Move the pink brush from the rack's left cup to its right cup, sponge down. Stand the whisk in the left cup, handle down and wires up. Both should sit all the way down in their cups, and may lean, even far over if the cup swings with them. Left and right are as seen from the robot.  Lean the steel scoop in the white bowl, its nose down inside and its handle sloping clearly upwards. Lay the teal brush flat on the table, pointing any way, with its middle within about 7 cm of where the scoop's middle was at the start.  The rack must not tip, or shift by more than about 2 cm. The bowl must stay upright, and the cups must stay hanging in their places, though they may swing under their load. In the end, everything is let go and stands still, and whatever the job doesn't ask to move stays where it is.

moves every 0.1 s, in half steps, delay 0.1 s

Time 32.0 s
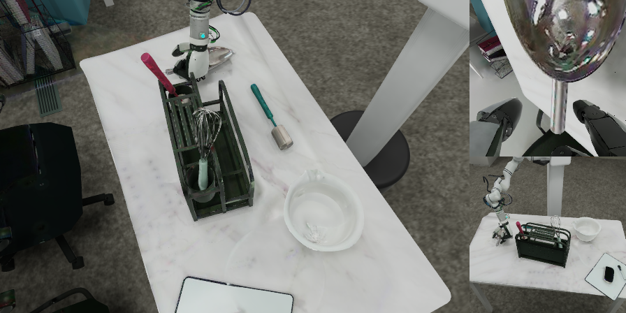C562 R454718456427559534522568430056e526646492

R502524501
R502510501
hold
hold
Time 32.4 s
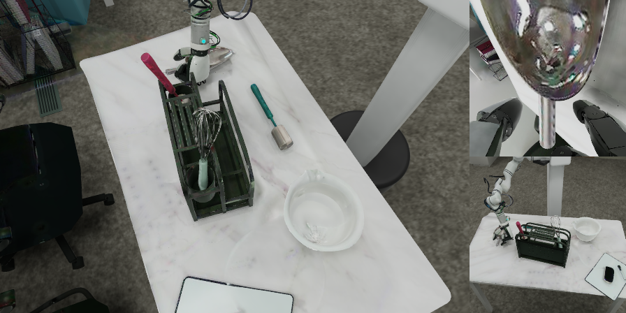C562 R455722456427559534522568430056e527647491

hold
R501500498500500500460
R500500500500500500460
R500500500500500500460
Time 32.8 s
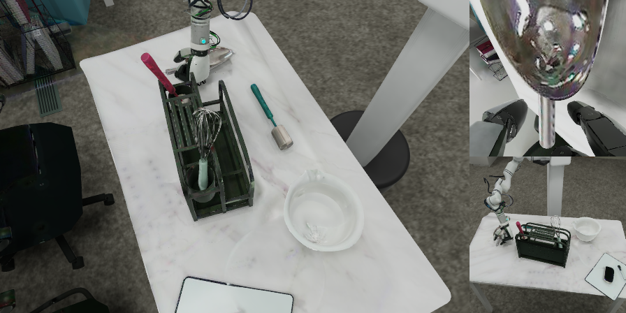C562 R455722456427559534522568430034e527647491

R502502501500500500477
R502502501500500500487
R502500501500500500487
R509476505494500510487
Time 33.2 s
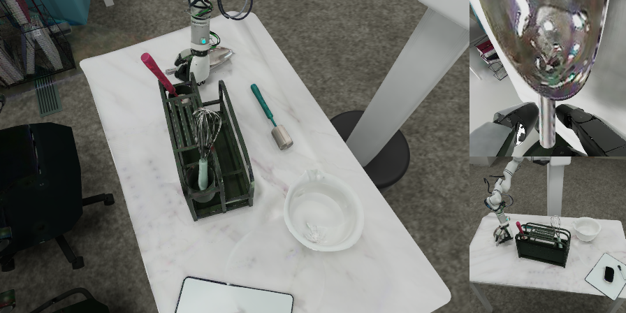C562 R455722456427559534522568430017e528647493

R514452508485500521490
R520426514479496536490
R526410520475498543490
R535400520475496543490
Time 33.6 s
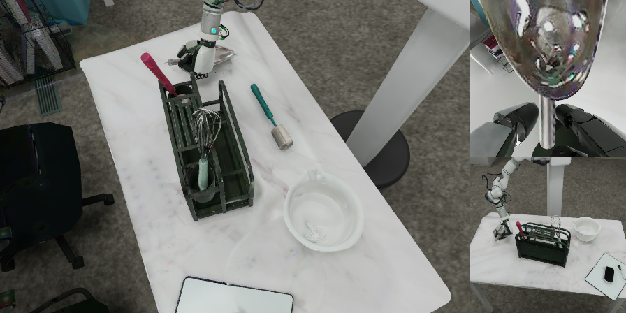C562 R458712459419550529511562422017e538651509

R538396522476498542490
R538392518480498535490e586472587
R539392513480498530490e575470569
R536398474484494516490
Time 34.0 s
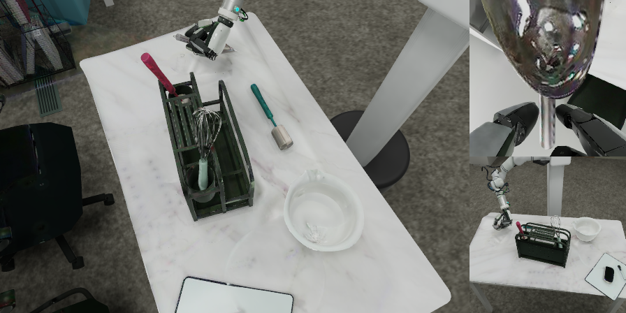C562 R466693463408532521497550413017e554649528

R538408443487490502490
R537408404490484494490
R538414388492482486490
R540416380494480487490e390414475
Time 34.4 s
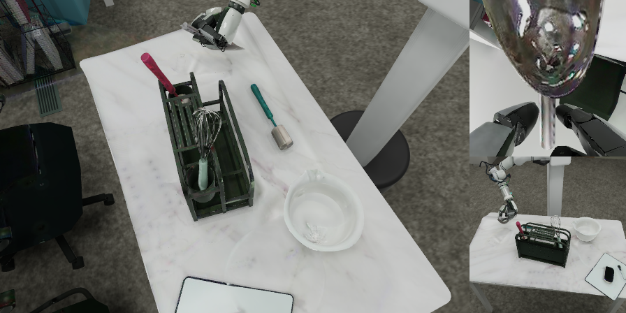C562 R475676450408537513504540409017e550643530

R539422386494482490490e400426458
R544430384494484494490
R553434381492486493490
R560434373490486497490
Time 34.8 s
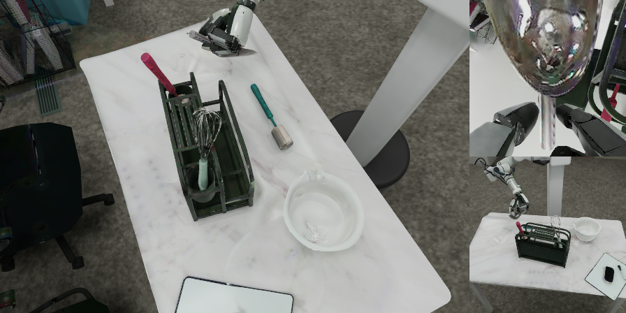C562 R484662427412547502516534407017e531634518

R561436371489488498490
R564446373488490500490
R565454371487490502490e476494378
R567462372486492504490e491492384
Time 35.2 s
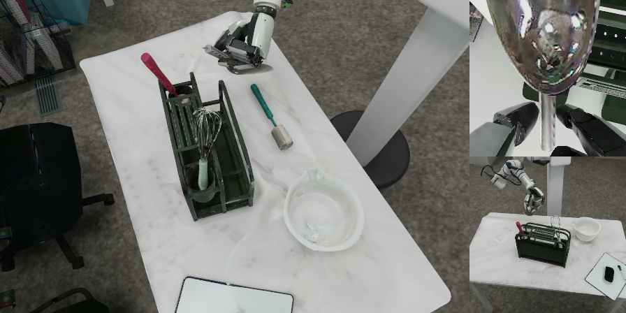C562 R495651401413549493522525406017e522637491

R565464371485494505490
R570470367484492507490
R567476368484494504490
R567484368484494504490
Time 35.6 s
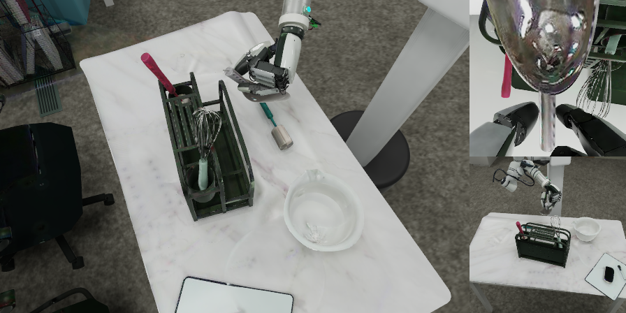C562 R507643375411543485523515404017e524637468

R566486367483494506490
R566494367482496508490
R567500365482496508490e559504426
R569508365483494509490e561500431
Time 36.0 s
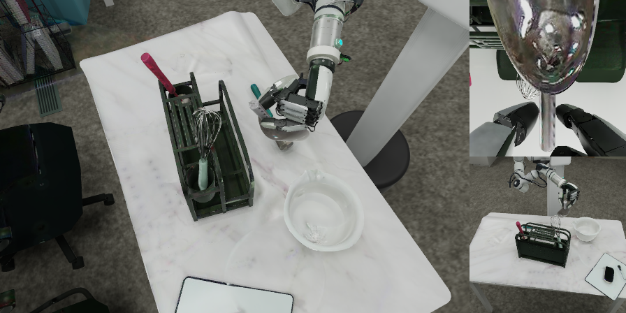C562 R519639348409536478524502403017e535640449

R564506366483492513490
R559512379487494511490
R554518395491496508490
R537514424492496507490
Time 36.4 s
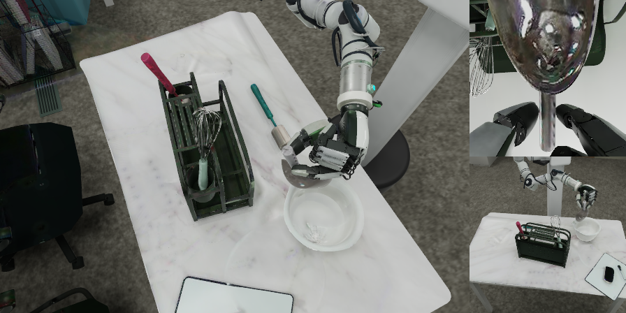C562 R531639322407525471528493404017e548640437

R526514448495496504490
R510508476
R503502490
R499496497
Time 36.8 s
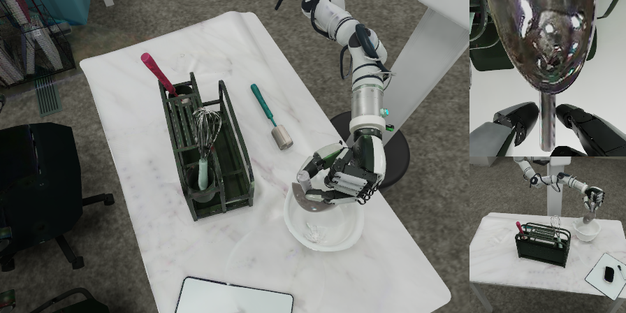C562 R536642313407521469530492405017e556639432

R501496498
R503494499
R503496499
hold
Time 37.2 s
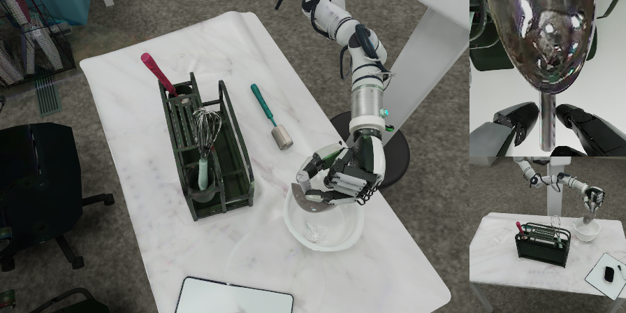C562 R536641313407521469530491405017e557639432

hold
hold
R503528499502500489490
R504560500506498478490
R503588502508498479490
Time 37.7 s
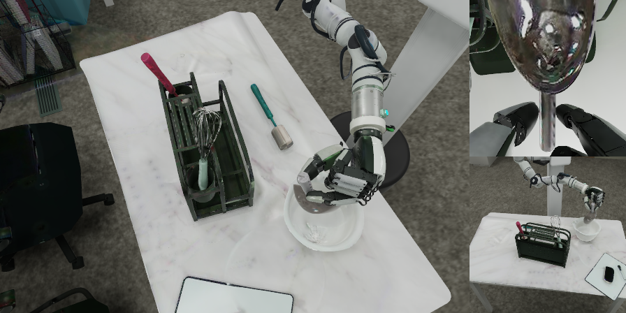C562 R537645312409526468530490405017e557640432

R500596504505500487490
R504604505505502491490
R504604505504502493490
R510584503502500492490
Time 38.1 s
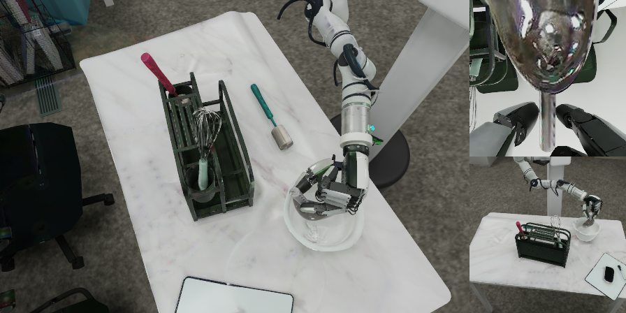C562 R537662313411534469529490405017e561645434

R507566504503500495490
R506552501502500497490e514510504
R506552501501498494490e515508502
R503548502
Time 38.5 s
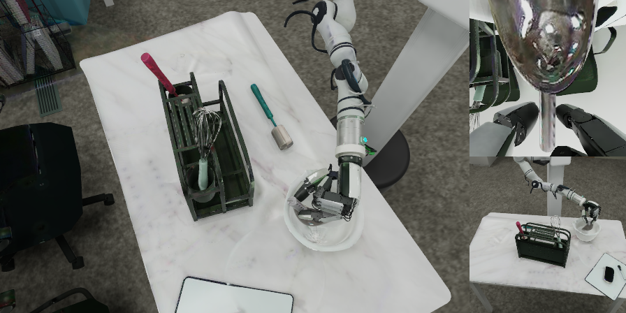C562 R538675313413538469529490405017e566649435

R503550502
R503534502
R505522503502502492490
hold
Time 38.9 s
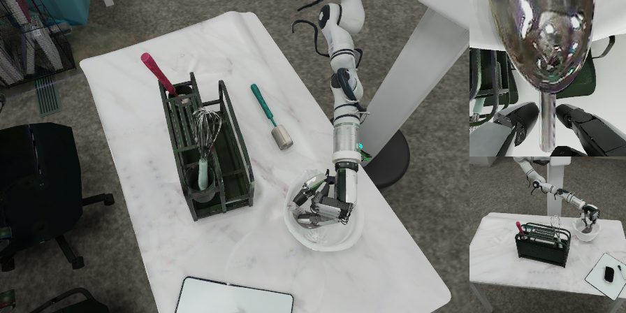C562 R539682313413538469530490405017e571651436

hold
hold
hold
R497500501500500500540
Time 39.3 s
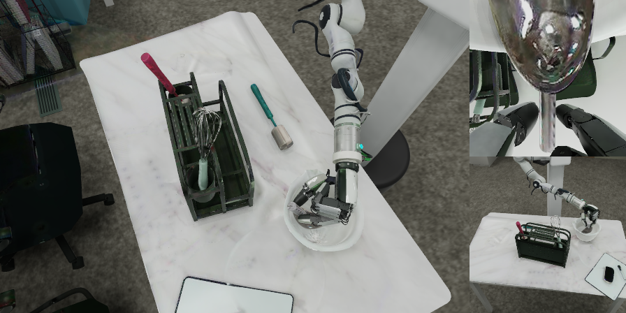C562 R539682313413539469529490405017e571651435

R499500502500500500540
R499500502500500500534
R499504502500500500521
R523492511500500500514
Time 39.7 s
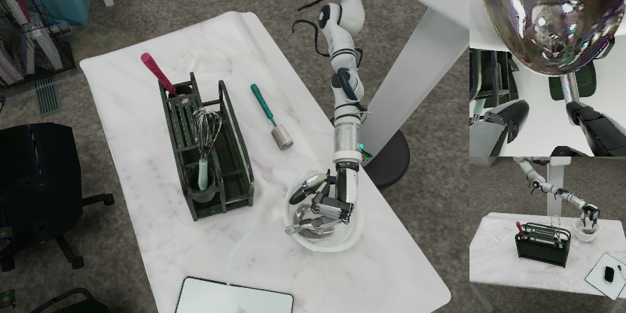C562 R539681313413539469529490405042e571651436

R553478519501500498509
R566470534498504496507
R561474550493508492506
R538500578491520476505
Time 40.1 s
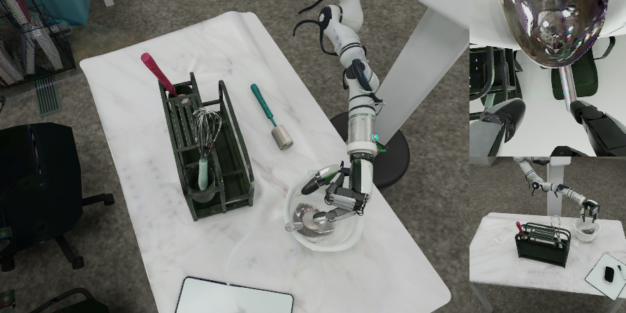C562 R548678319414541471526488404049e574656440

R518514596487528467505
R499536617485538459505e565550579
R488548632483542453505e563542587
R477554635486540457505
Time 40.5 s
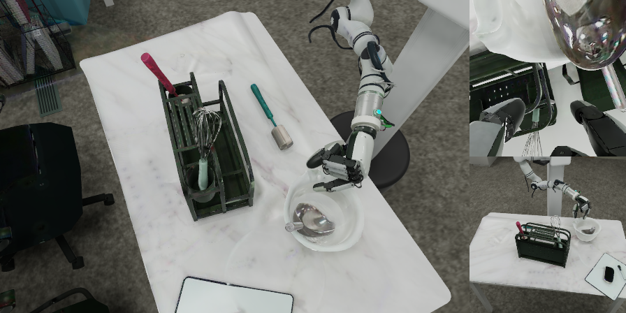C562 R550681339421559485500475403049e586665453

R473556630484540456500
R464558629486542457500
R463560631486542457500
R463556631486542457500e530504573
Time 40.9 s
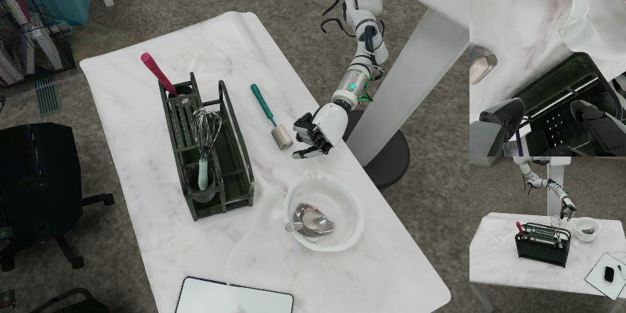C562 R544692365441581497463469412050e597669470

R462554633486542457500e524500570
R462550633485544459500
R461552635486544460500
R464552634486542460500
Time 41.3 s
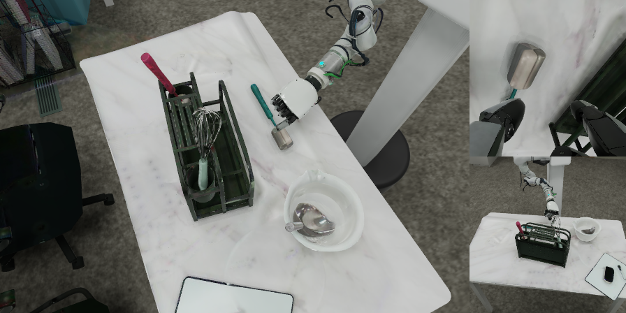C562 R538704391469595500430477432050e603669484

R462548633486542460500
R466538614489536468500
R467528597492530474500
R480520567492520482500
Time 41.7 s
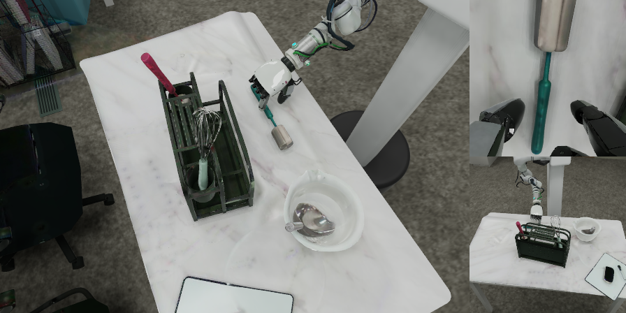C562 R532714414496600495411495455050e605667494

R480512551496516491500
R490506524499508495500
R498500508
hold
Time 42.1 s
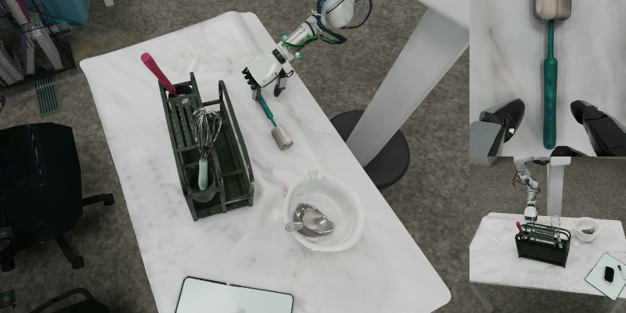C562 R529716422504600492407501463050e604667498

hold
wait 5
R500520500500498500495
R500540500500500500495
R501554503
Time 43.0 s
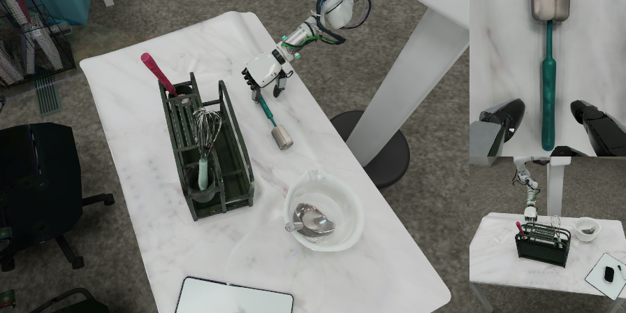C562 R529718422503600491407500463050e604667499

R504554500
R504548500
R504542500
R503526499
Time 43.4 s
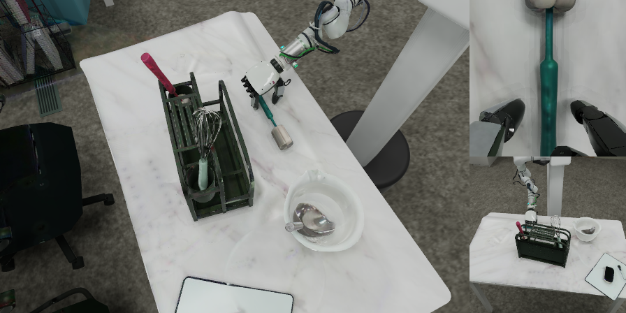C562 R529727422503600492407500463050e605666498

R503510499
hold
hold
hold
R499500497499500502460
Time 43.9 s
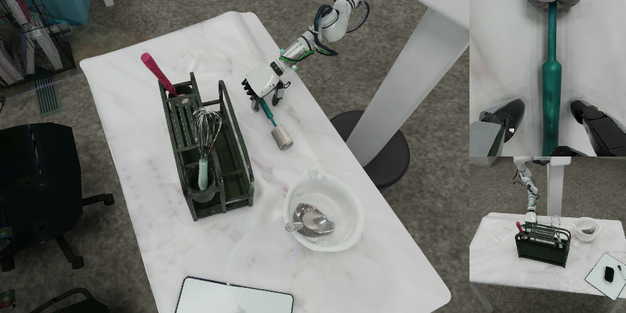C562 R529730423504600493407501463050e606666497

R499500497500500500460
R503502499501498498466
R499500502500500500484
R500500500499500502486
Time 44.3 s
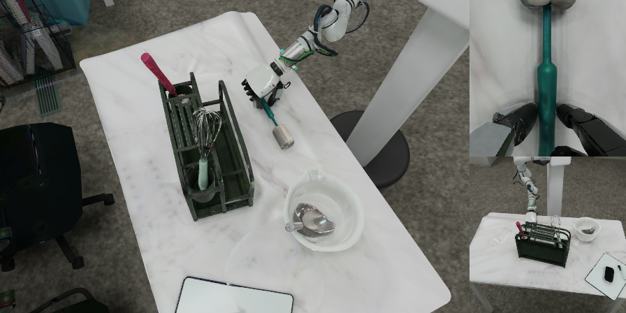C562 R529730422504600492407500463018e606666497

R503500499500500500486
R501470503501500498486
R494434506
R473428514497502505490
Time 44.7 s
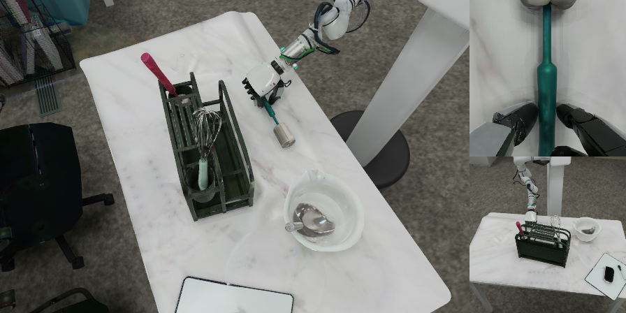C562 R530727423505600494407502463018e605666499

R461444528497504505490
R439478562500506504490
R417498579499508506490
R403502603503510506490
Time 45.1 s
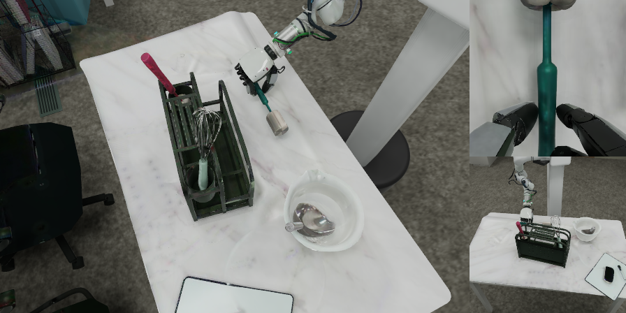C562 R521719430503600491406500465018e597666506

R402498612502508504490
R398490619502506504490
R397484621502504504490
R395486617505506503490
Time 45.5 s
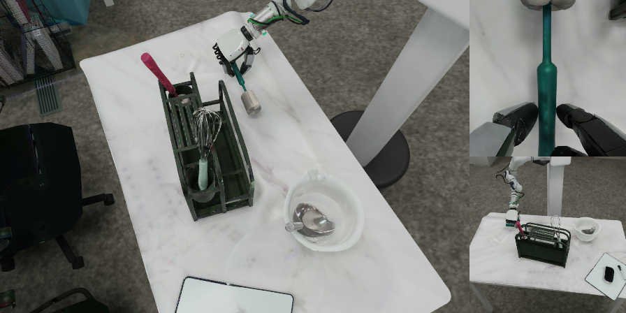C562 R503719452503599490405500470018e583660523

R393488613505508503490
R391490596503510502490
R389492584503510502490
R411506557502508501490
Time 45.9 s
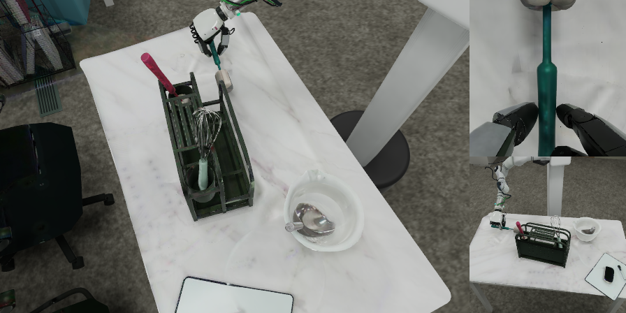C562 R482717472503600491403501476018e570649534

R436522539502506501490
R469540517
R487550506
R497552501
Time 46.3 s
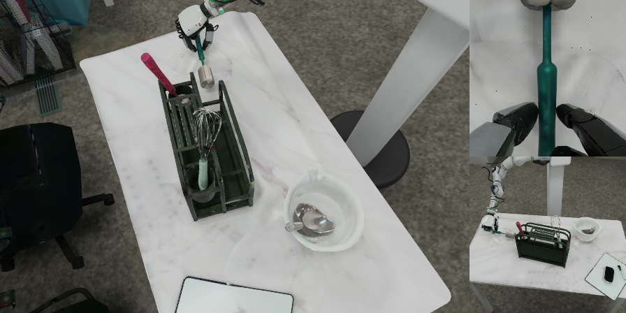C562 R471722479502600492402500479018e563648532

R500550500
R501528498
R501508498
hold
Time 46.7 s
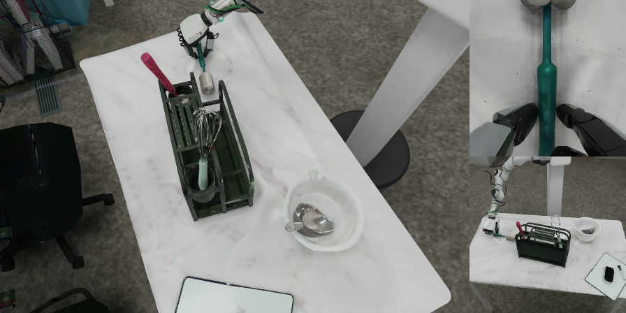C562 R471730479502600492402501479018e564653528

hold
hold
R499498497500500500538
R498500499500500500538
R498500499500500500529
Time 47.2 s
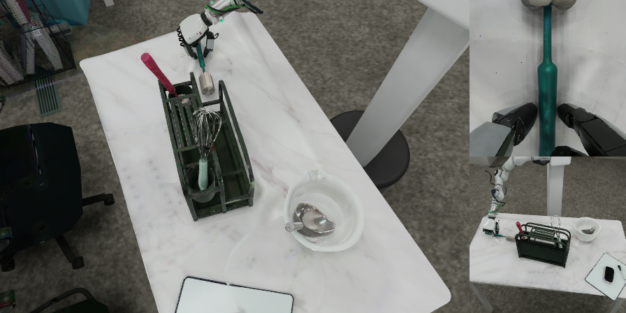C562 R471730479502600492402500479026e564653529

R501500498500500500517
R503474499500500500511
R502448501500502500508
R504424500502500501506
